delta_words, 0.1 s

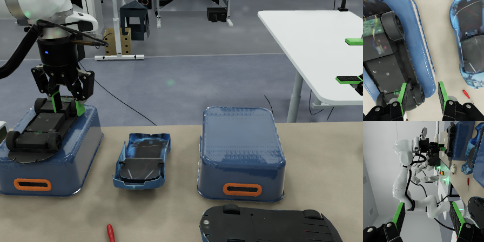R 322 267 668, -100 0 -2, 0 100 -1, 76. L -254 396 711, 0 100 -1, 95 0 -30, 55. Camera 571, 0 52 86, 100 0 0

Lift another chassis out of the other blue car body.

R right 0 open 1 L right 11 near 10 cw 3 close 25
